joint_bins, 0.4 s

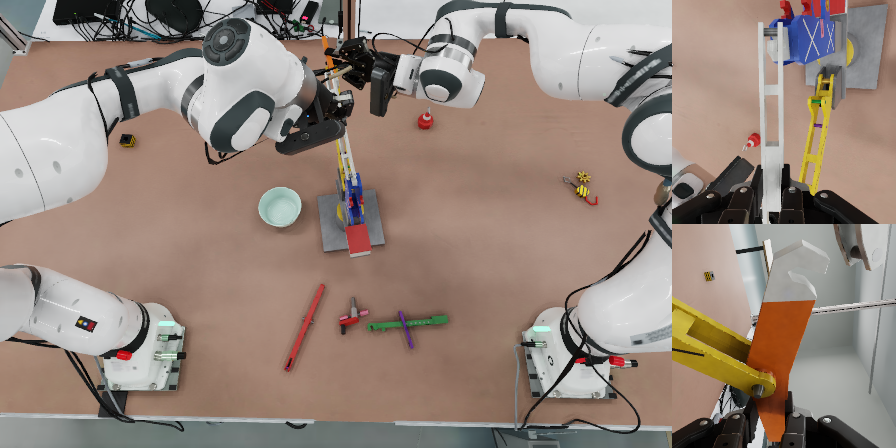R joints 0 38 46 -97 124 151 117, 604 51 327, 37 93 -7, 11 3 99, 26. L joints -21 -9 -31 -125 -9 146 125, 385 30 372, 28 -39 -88, -9 90 -42, 18. Camera -124 9 1060, 38 3 -93, 2 -100 -3

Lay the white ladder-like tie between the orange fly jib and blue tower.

128 128 128 128 128 128 128 1 128 128 128 128 128 128 128 1
